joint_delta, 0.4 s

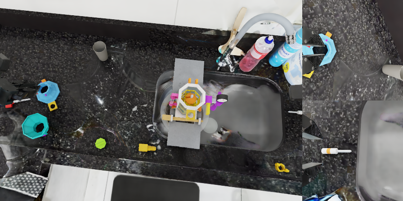R joints -42 -55 51 -66 35 5 74, 461 -530 61, 1 -25 -97, 100 5 -1, 48. L joints -5 88 -34 -89 61 18 -23, 413 516 99, 46 -23 -86, -50 -87 -4, 16. Camera 160 48 884, 31 4 -95, 12 -99 0

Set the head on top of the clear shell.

R500500500500500500500501 L495479501528495505481501
